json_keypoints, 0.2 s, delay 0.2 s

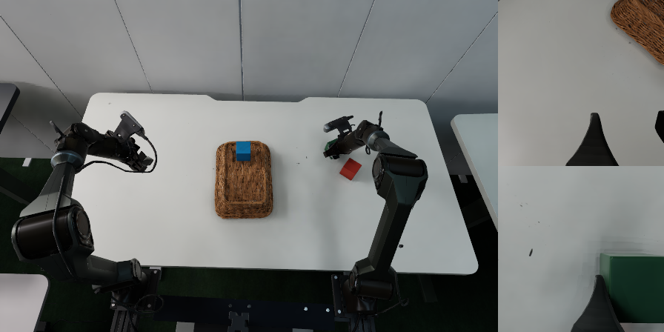R 484 -318 29, 30 16 -94, 46 -89 0, 49. L 337 314 211, 35 -32 -88, -69 -72 -1, 56. Camera -104 -11 970, 48 1 -88, 3 -100 0
{"right": {"points": [447.9, -337.3, 141.7, 468.2, -287.1, 29.2, 500.1, -348.4, 28.9]}, "left": {"points": [295.0, 352.2, 316.6, 310.3, 286.2, 210.4, 363.1, 341.4, 211.2]}}

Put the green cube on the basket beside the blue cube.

{"right": {"points": [447.6, -335.9, 171.8, 472.5, -292.9, 59.3, 497.3, -340.5, 59.4]}, "left": {"points": [295.2, 352.2, 316.6, 310.4, 286.2, 210.4, 363.3, 341.4, 211.2]}}
